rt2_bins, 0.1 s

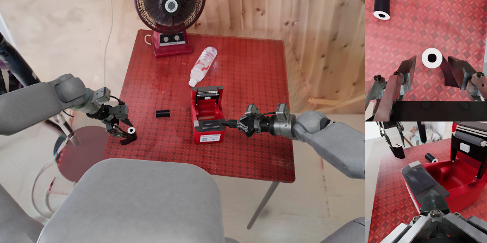R 548 -122 106, 21 86 -46, 97 -24 0, 0. L 507 216 55, 8 -49 -87, -99 -17 0, 50. Camera -14 -44 1021, 52 6 -85, 11 -99 0

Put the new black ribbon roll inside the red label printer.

0 128 128 128 128 128 128 255 128 127 126 128 128 128 112
